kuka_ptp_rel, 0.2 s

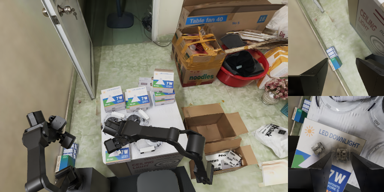R joints 67 111 83 -45 3 41, 172 81 63, 16 23 -96, 44 -88 -14, 31. L joints 25 57 44 -52 8 53, 218 384 116, 43 4 -90, -44 -86 -25, 48. Camera -120 -27 929, 55 -2 -83, -5 -100 -1

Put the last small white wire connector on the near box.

R: PTP_REL {A1 -0.16, A2 -0.88, A3 1.38, A4 -2.28, A5 -0.06, A6 -0.15}
R: GRIP(30.4)
L: GRIP(49.9)
